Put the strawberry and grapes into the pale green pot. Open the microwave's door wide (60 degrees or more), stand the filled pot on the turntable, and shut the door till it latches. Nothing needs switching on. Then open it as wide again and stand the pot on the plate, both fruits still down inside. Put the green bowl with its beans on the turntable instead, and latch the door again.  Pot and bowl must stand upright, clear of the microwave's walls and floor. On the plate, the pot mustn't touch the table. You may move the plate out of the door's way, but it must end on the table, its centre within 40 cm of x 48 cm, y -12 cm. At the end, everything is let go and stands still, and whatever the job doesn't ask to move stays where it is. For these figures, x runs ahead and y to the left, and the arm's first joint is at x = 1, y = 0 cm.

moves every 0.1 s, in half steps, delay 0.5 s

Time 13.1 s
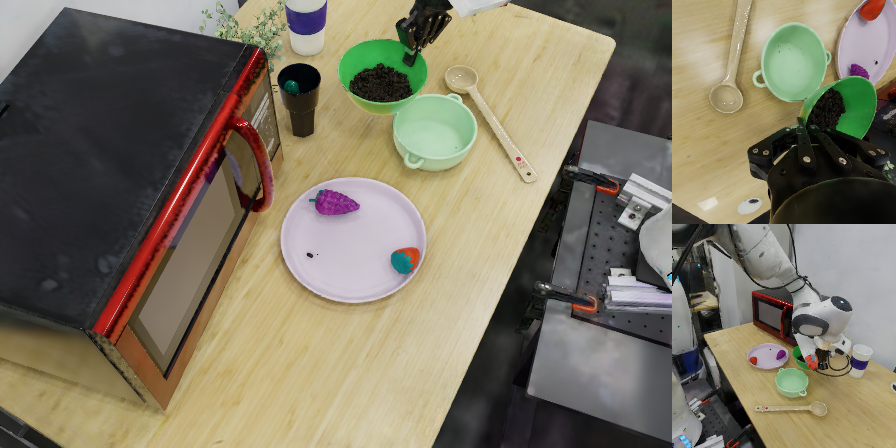C558 R534712472476595479428469438004e610581411

R486538569
R485548559497502505497
R484554545497502505497
R484554530497502505497
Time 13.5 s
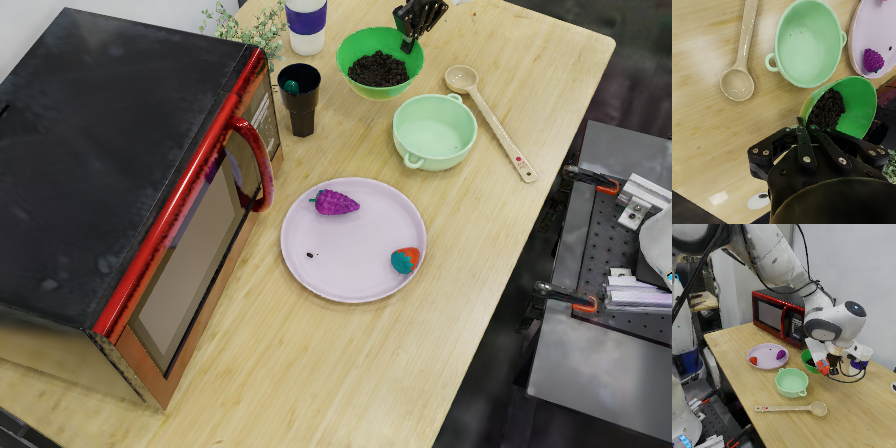C558 R534715482477595480426469440004e606584416

R483542520497500505497
R483536514498500507497
R482530510500500506497
R483526507500500506497
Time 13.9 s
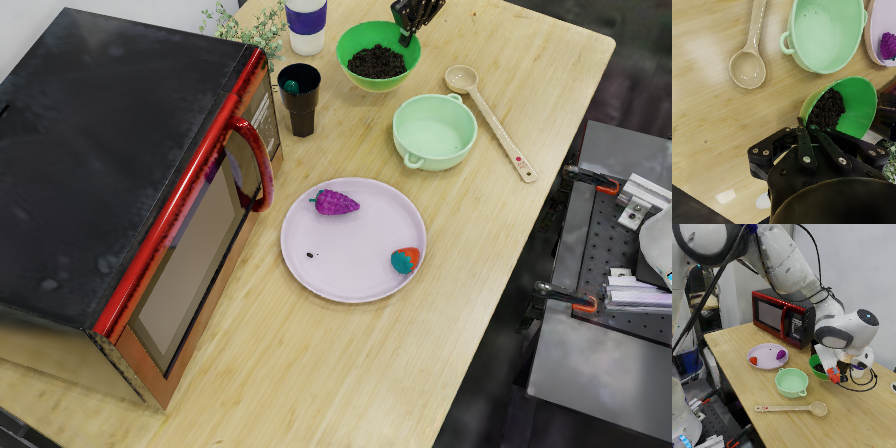C558 R534721492477595481425470441004e602590422

R485524505500500508497
R485522505500502508497
R485520505500502508497
R487520506502502508497
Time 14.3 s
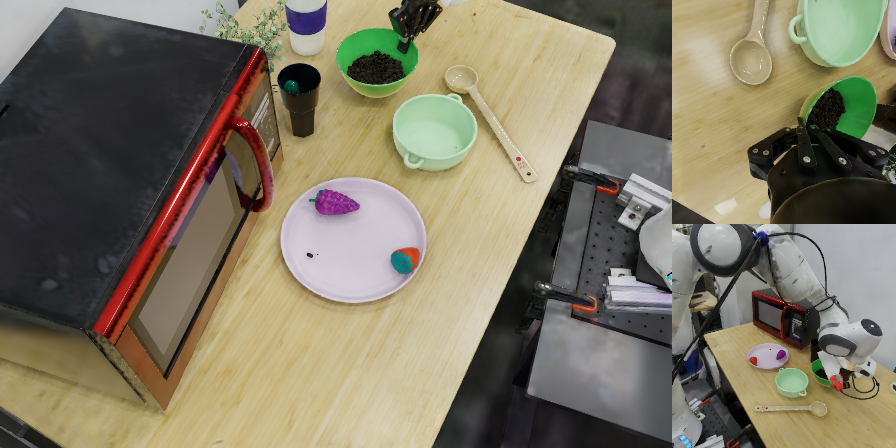C558 R534727494478595479425470441004e599594425

R485520507502500508497
R485516505502500508497
R485510505502500506497
R487508504502502506497
